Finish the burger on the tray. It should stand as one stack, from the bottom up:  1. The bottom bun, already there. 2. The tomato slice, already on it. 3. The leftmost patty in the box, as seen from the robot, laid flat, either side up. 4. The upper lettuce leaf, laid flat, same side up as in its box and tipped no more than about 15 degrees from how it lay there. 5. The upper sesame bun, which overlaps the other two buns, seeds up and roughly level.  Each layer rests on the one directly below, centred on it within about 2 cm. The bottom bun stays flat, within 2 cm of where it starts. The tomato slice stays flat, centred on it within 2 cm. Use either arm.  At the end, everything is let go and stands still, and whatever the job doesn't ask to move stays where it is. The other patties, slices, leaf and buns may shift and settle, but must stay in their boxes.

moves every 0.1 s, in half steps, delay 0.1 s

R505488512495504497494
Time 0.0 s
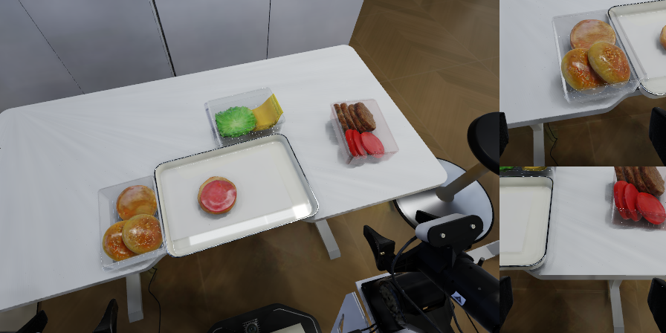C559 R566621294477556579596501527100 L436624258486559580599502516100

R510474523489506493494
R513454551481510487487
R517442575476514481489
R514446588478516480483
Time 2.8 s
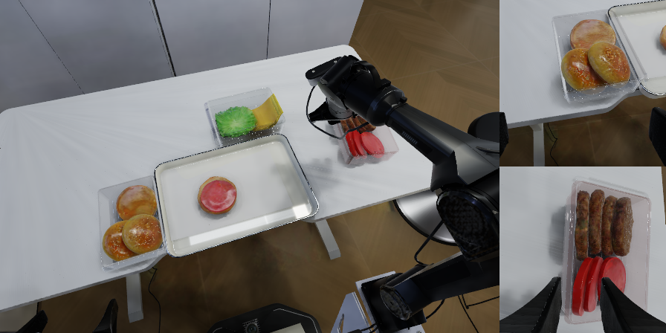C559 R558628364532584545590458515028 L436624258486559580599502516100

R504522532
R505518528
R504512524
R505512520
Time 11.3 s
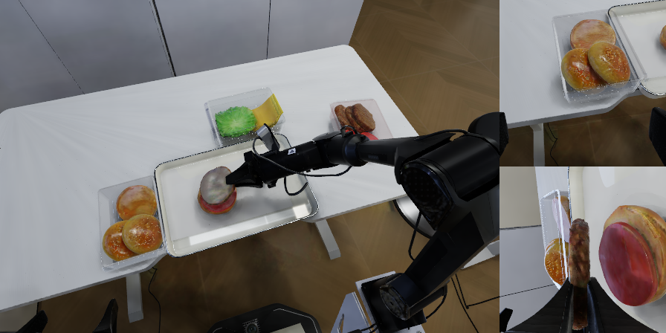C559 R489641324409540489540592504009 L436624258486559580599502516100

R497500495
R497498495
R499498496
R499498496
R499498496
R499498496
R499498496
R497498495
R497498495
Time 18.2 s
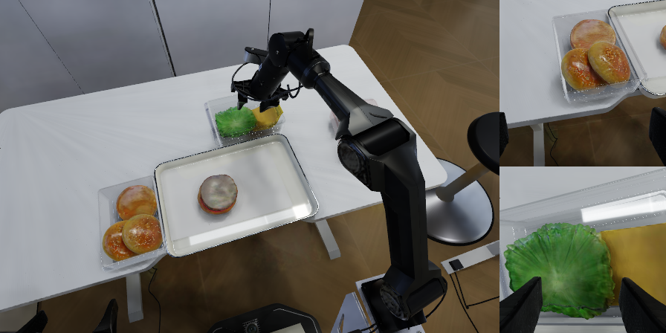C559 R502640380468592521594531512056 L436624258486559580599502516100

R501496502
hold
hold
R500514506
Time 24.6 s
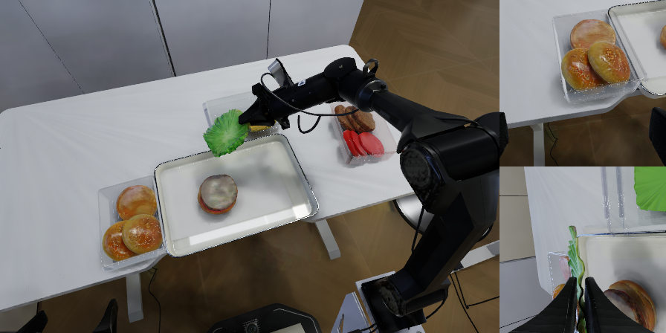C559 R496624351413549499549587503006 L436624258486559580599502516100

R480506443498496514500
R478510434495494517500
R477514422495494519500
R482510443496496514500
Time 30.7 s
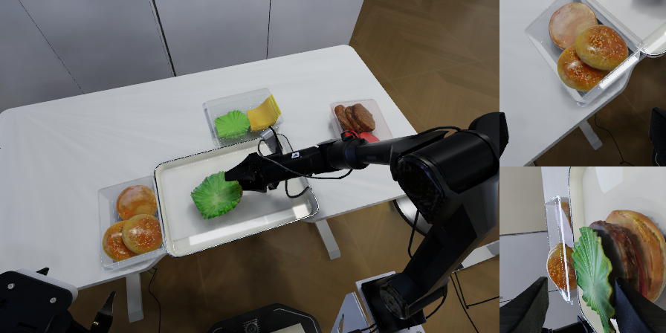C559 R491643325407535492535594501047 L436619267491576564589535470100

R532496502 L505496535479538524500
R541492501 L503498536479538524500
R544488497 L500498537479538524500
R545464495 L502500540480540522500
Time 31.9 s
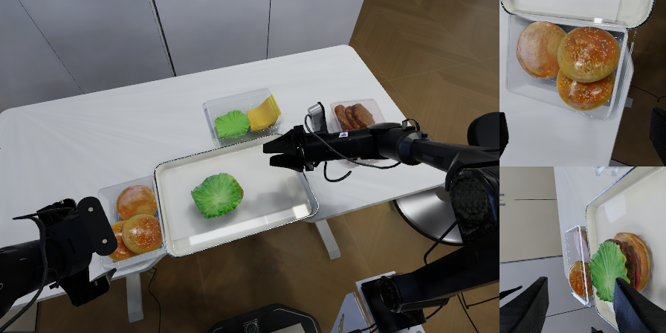C559 R513627336406532510532595496047 L438621284497592540540538417100

R523478514502506501500 L506514533484534512500
R514480508 L508520539481542516500
R507482504 L510524542481544516500
R502484499 L509526537482544514500
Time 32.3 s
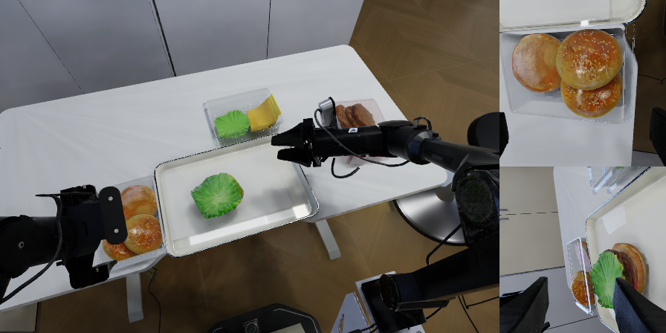C559 R516626338406533514532595494047 L439624290498595531520531407100

R501486498 L509528536482544514500
R501486496 L508524531482544512500
R501486496 L507524529482544512500
R501486496 L506530522483532510500
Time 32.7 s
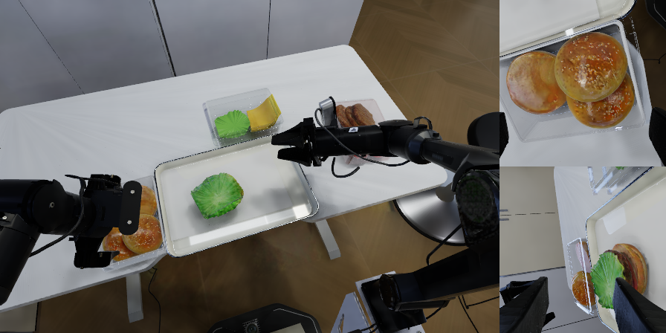C559 R516626338406533514532595494047 L439628296498597523496523403100

R501488496 L506534516484518506500
R501488498 L503532511484508504500
R501490498 L502526509487504503500
R501490498 L502520507489504501500
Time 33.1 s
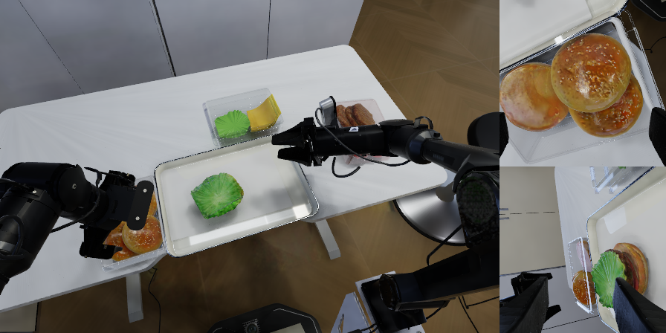C559 R516625338406532513532595495047 L440634298498599514489514402100

R501492498 L503514505493504502500
R501492498 L503514505493502502500
R501492498 L501516502491502502500
R501492498 L501518502491502502500
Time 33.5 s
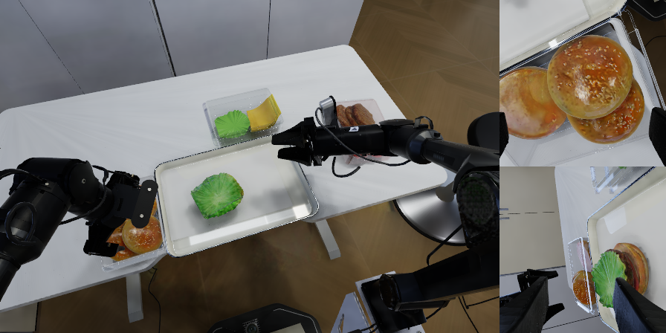C559 R516625338406532513532595495047 L440636298497599511488510401100

R501492498 L502512501494502500500
R500494500 L502506501
hold
hold
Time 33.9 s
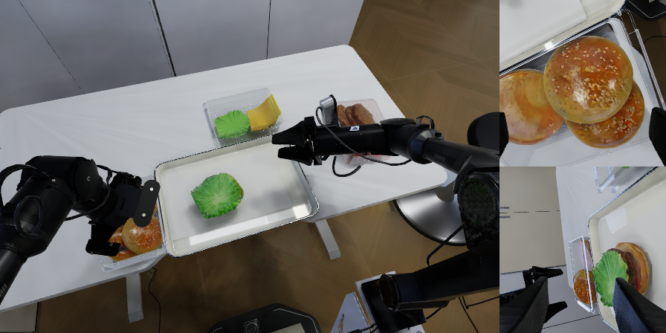C559 R516624338406532513532595496047 L440638298497600509488508401100

hold
hold
hold
hold
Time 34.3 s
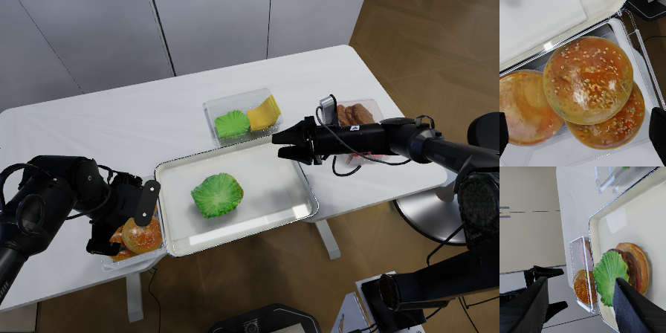C559 R516624338406532513532595496047 L440638298497600508488508401100

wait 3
L501514498493500502500
L501528498485502502500
L501542496481502501500
L500548494479502503500
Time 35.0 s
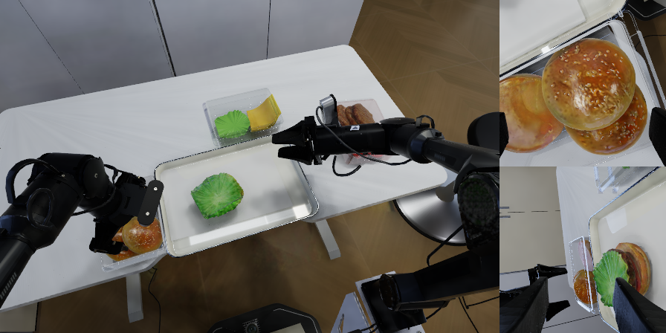C559 R516624338406532513532595496047 L441641299497600504487504401100

L500544492481500501500
L500538492485500500500
L500534494492500500500
L500534494
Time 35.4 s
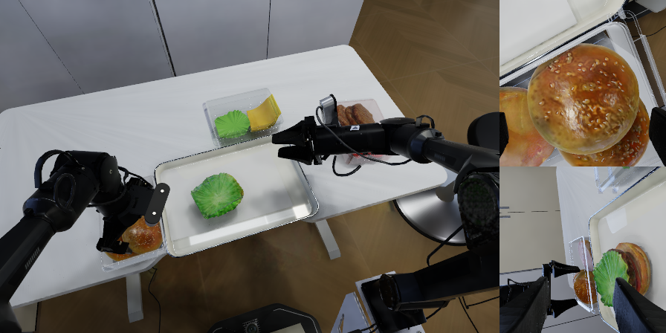C559 R516624338406532513532595496047 L441648298496600494486493401100

L500534494
L499532496
L499526496
L500524494
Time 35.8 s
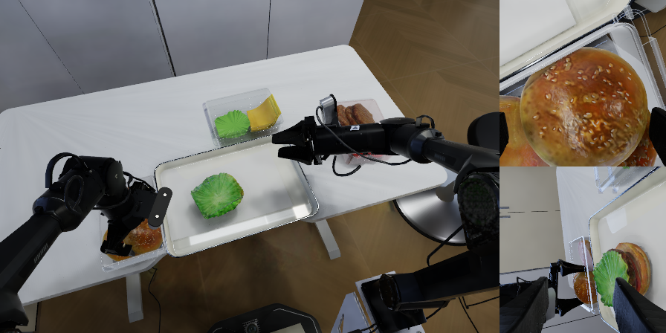C559 R516624338406532513532595496047 L441652298496600494486494401100

L500516494500500500495
L500516492498500501495
L500516492498500501493
L499514496500498500493
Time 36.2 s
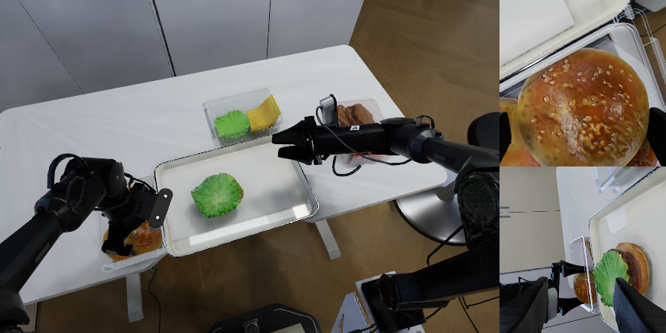C559 R516624338406532513532595496047 L441652298495600493485493401094

L499514496500498500493
L499510496500498500493
L499508496500498500493
L499506496500498500493
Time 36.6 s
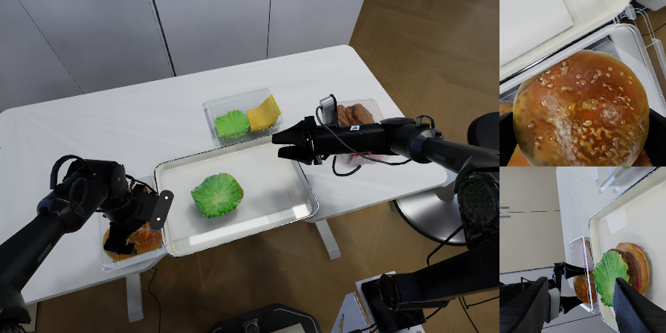C559 R516624338406532513532595496047 L440653298495600493485493401083

L499506496500498500493
L501506496500498500493
L501506496500498500495
L499506496500498500495
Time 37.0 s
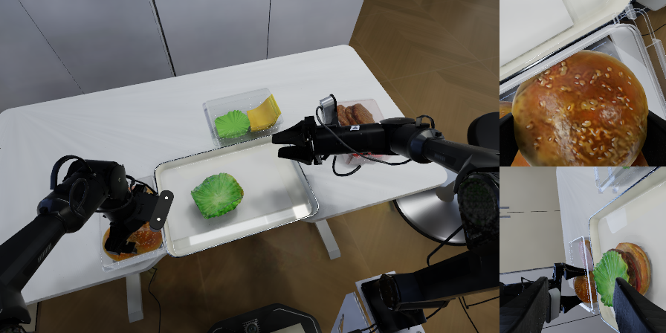C559 R516624338406532513532595496047 L441654298495600493485493401081

L499484496499496496506
L501462496500496492500
L504434499510494486500
L506410500522492481500
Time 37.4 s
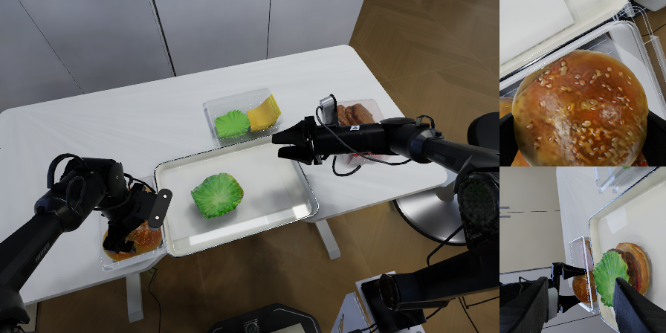C559 R516624338406532513532595496047 L440651298496600494486494401081

L525414509524490471500
L541426517524488465500
L563454527515486460500
L576472534505486456500
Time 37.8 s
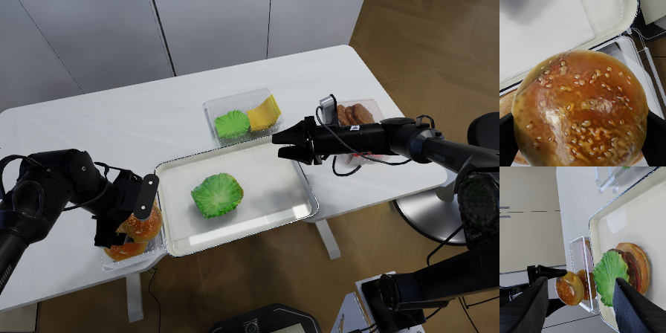C559 R516624338406532513532595496047 L445638302513599508492509401081

L561484527500488467500
L563492529496490468500
L570494531495490465500
L567494530494490467500
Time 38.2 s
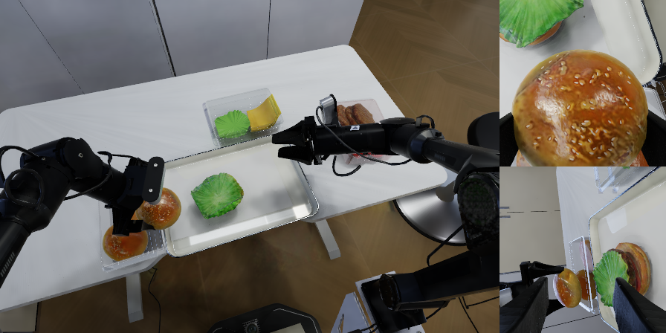C559 R516624338406532513532595496047 L454637307528596510498511401081

L574492532493490465500
L577490537493490465500
L575490536492490467500
L575492536493490465500
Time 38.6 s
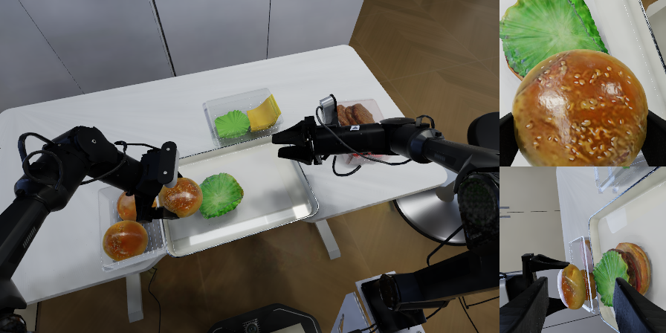C559 R516624338406532513532595496047 L465637313543590508504507400081

L571494535495488465500
L564494531496488470500
L551502528499492479500
L537508524502494486500
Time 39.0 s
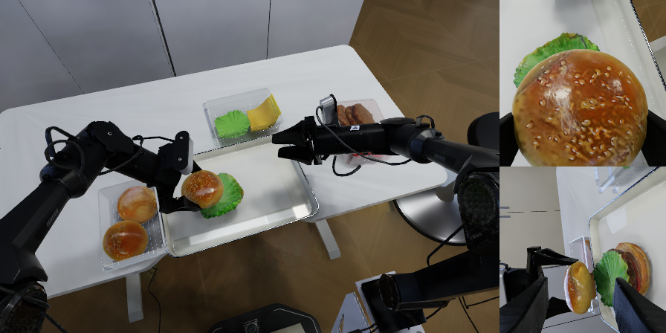C559 R516624338406532513532595496047 L475638317556582506508501400081

L528512520503494490500
L521510516502494492500
L518508511502496494500
L515510506500496494500
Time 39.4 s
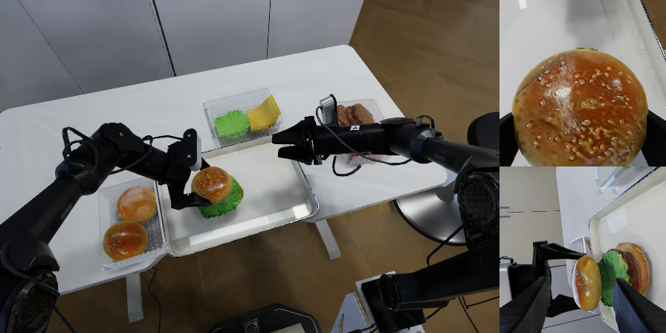C559 R516624338406532513532595496047 L479640321559580508511503401081

L512512503
L510514503
L510516501
L508510500
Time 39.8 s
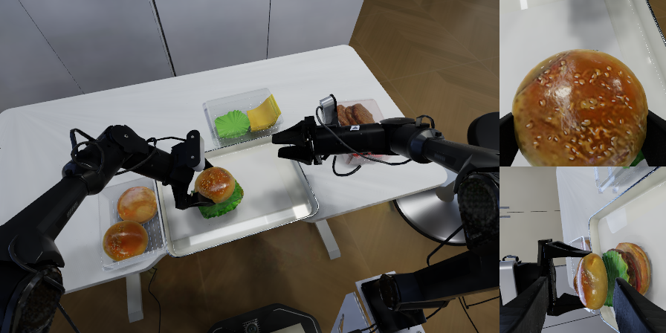C559 R516624338406532513532595496047 L481643321560580509511503401081

L506504500
L504500499
L504500499
L504498499
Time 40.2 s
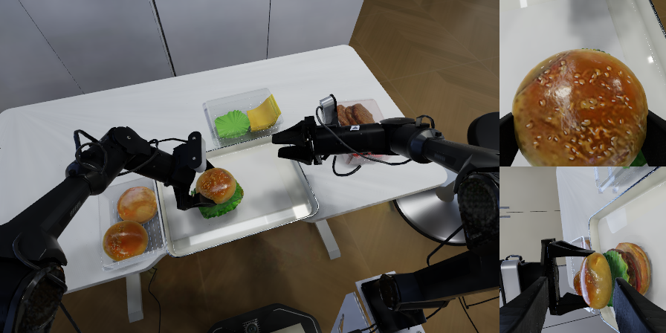C559 R516624338406532513532595496047 L481643321560580509511503401081

L504500499
hold
hold
hold
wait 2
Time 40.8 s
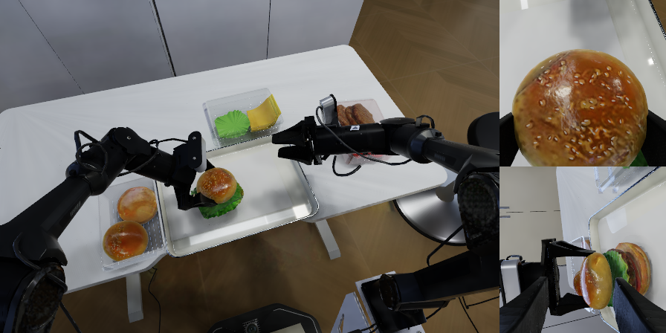C559 R516624338406532513532595496047 L481643321560579509512502401081

hold
hold
hold
L499506498
L495512495
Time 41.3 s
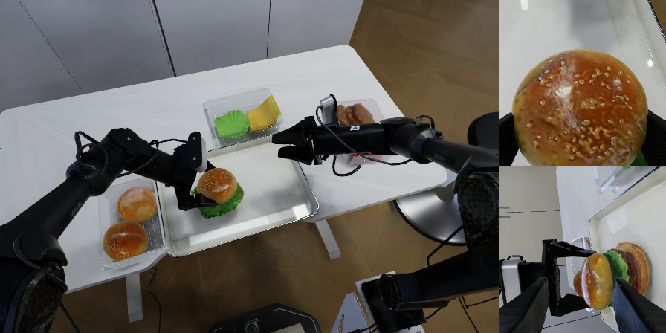C559 R516624338406532513532595496047 L481644321561579509512502401081

L495516495
L495514495
L497508497502502501520
L498504499502502501520
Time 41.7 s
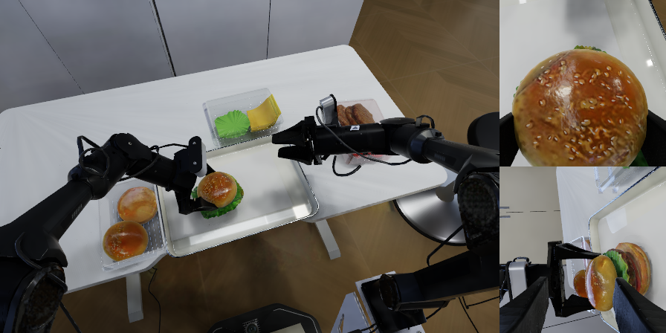C559 R516624338406532513532595496047 L481646320561579508512502401089

L498500499502500501511
L498500501
hold
hold
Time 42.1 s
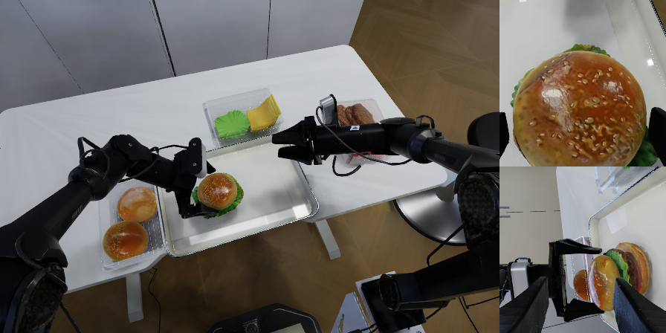C559 R516624338406532513532595496047 L481646320561579509512502401099

L490480497
L482462497
L470442494
L460428494
L445424490506496500500
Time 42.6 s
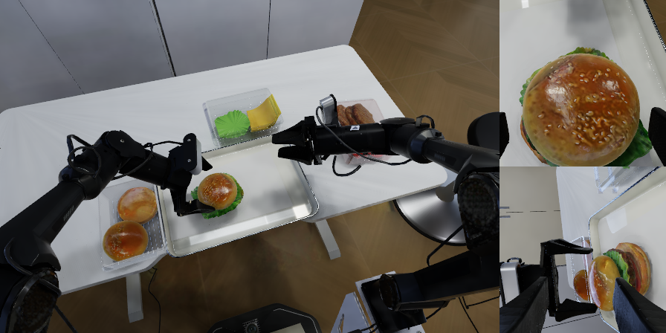C559 R516624338406532513532595496047 L478640320562578510512503401099

L431424488513492497500
L425434486519488497500
L424444482522486495500
L444460483518490496500
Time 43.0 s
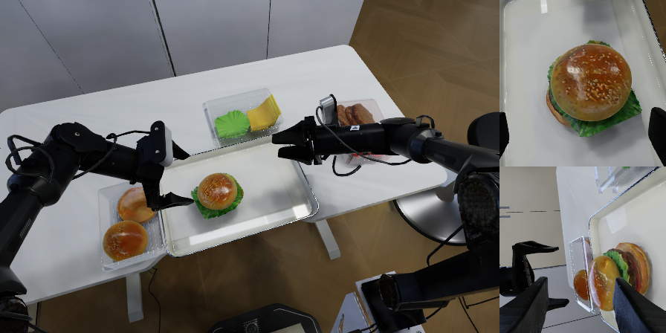C559 R516624338406532513532595496047 L466629319562576522520512403099

L462470488513492497500
L482482491507498498500
L492490492
L498494493
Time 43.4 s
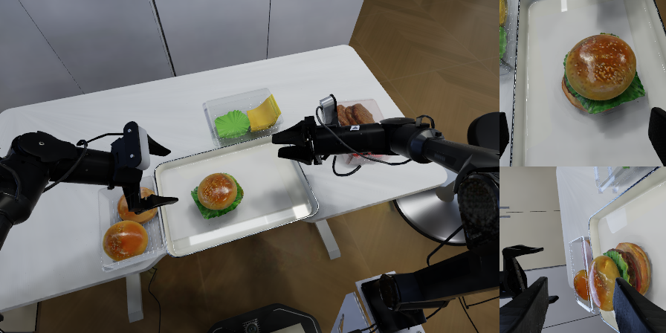C559 R516624338406532513532595496047 L462625319561573529524518405099

L498494491
L498494491
L500494494
L500496494
L500496494
L500496494
L500496494
L500496494
L500496494
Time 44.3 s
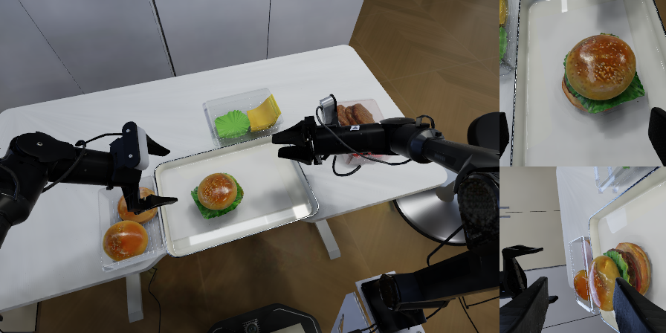C559 R516624338406532513532595496047 L462625318562573529524518404099

L499496496
hold
hold
hold
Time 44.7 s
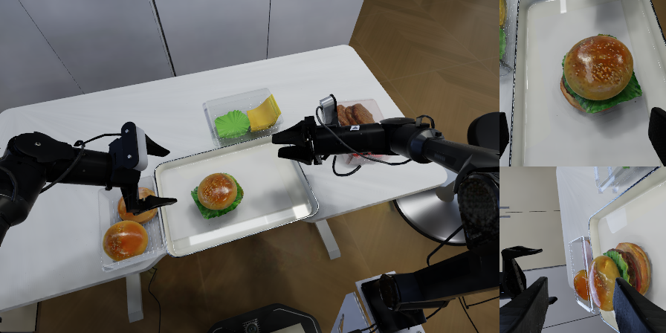C559 R516624338406532513532595496047 L462625318562573528523517404099

hold
hold
hold
hold
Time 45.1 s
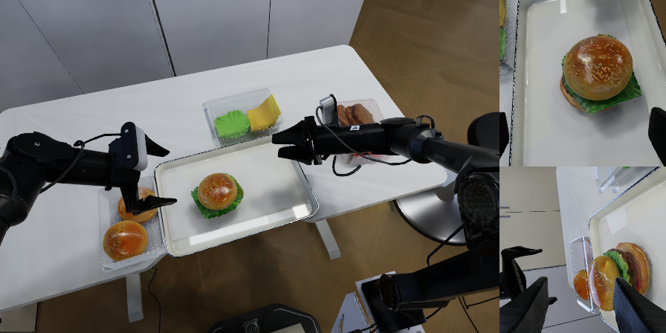C559 R516624338406532513532595496047 L462625318562573528523517404099

hold
hold
hold
hold
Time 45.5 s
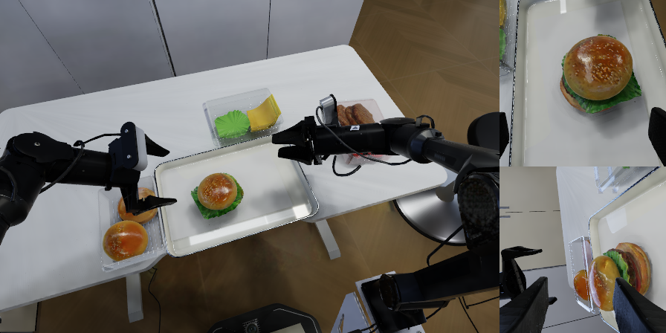C559 R516624338406532513532595496047 L462625318562573528523517404099

hold
hold
hold
hold
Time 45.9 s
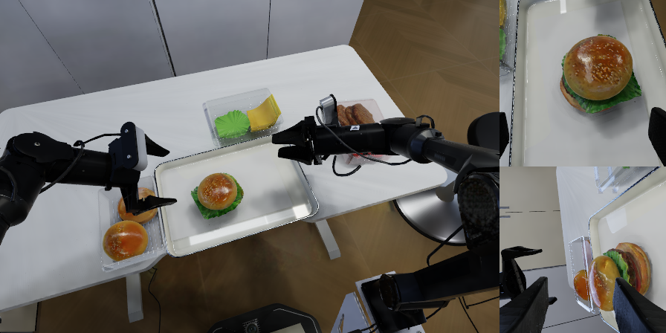C559 R516624338406532513532595496047 L462625318562573528523517404099

done
